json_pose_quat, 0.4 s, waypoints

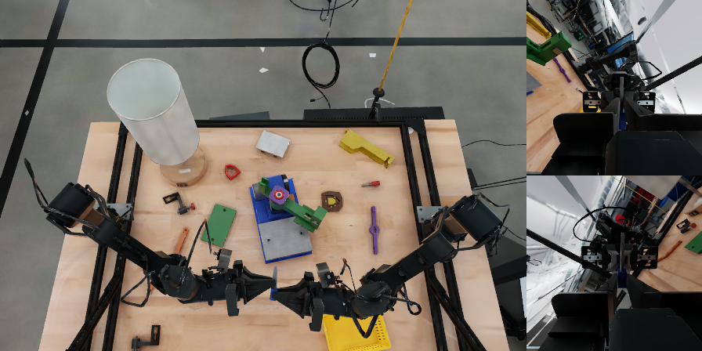R -189 -5 221, 11 99 7, 50 0 -86, 11. L -166 11 234, 9 -99 6, -49 0 87, 5. Camera -271 15 1049, 40 1 -92, 1 -100 -1
{"right": {"position": [-0.189, -0.005, 0.221], "rotation": [0.694, -0.668, -0.138, -0.229], "gripper": 0.011}, "left": {"position": [-0.166, 0.011, 0.234], "rotation": [0.693, 0.672, -0.143, 0.218], "gripper": 0.005}}

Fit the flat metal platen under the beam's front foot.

{"right": {"position": [-0.189, -0.005, 0.222], "rotation": [0.696, -0.667, -0.139, -0.229], "gripper": 0.000}, "left": {"position": [-0.165, 0.020, 0.234], "rotation": [0.693, 0.672, -0.144, 0.219], "gripper": 0.017}}
